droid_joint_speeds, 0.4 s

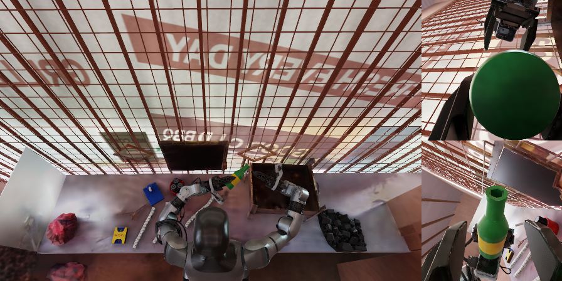R joints -57 -59 -4 39 83 80 62, 328 -161 280, 38 91 15, 41 -2 -91, 49. L joints -60 34 -34 6 41 -37 2, 304 -75 267, 22 -95 23, 24 -17 -95, 43. Camera -89 0 1191, 54 3 -84, 4 -100 -2

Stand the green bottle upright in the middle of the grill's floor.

[-0.02, 0.00, 0.03, 0.01, -0.04, -0.01, 0.07, 0.39, 0.00, 0.00, -0.01, 0.00, 0.00, 0.00, 0.00, 1.00]
